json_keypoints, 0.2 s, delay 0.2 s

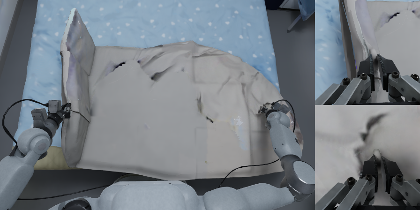R 471 -725 97, 37 -29 -88, -63 -78 -1, 11. L 422 373 401, 64 -5 -76, -1 -100 6, 8. Camera 145 -1 1367, 27 -4 -96, -1 -100 4
{"right": {"points": [426.7, -690.4, 203.0, 480.2, -713.2, 96.9, 461.1, -736.9, 96.7]}, "left": {"points": [344.7, 379.4, 492.7, 421.7, 359.3, 401.8, 421.9, 386.8, 400.1]}}

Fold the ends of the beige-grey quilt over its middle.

{"right": {"points": [425.9, -689.3, 201.0, 475.3, -715.5, 94.3, 462.8, -731.1, 94.2]}, "left": {"points": [346.3, 379.1, 494.9, 424.1, 363.1, 404.5, 424.3, 383.0, 403.3]}}
